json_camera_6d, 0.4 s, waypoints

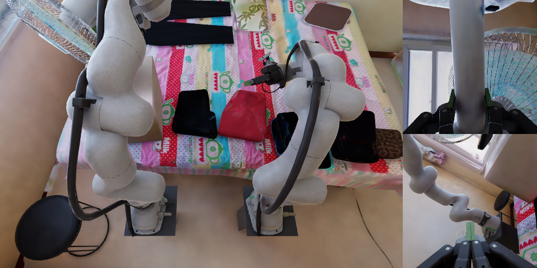R 211 -235 1005, -92 29 -26, -27 0 96, 0. L -401 -410 824, -91 30 29, 17 90 -41, 43. Camera 1133, 1 -45 -89
{"right": {"position": [0.211, -0.235, 1.005], "rotation": [-0.280, -0.957, -0.076, -0.268, 0.001, 0.963], "gripper": 0.000}, "left": {"position": [-0.401, -0.410, 0.824], "rotation": [0.382, 0.322, 0.867, 0.169, 0.897, -0.408], "gripper": 0.043}}

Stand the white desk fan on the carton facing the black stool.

{"right": {"position": [0.211, -0.235, 1.005], "rotation": [-0.281, -0.957, -0.077, -0.268, 0.002, 0.963], "gripper": 0.000}, "left": {"position": [-0.404, -0.386, 0.822], "rotation": [0.379, 0.356, 0.854, 0.202, 0.869, -0.452], "gripper": 0.003}}
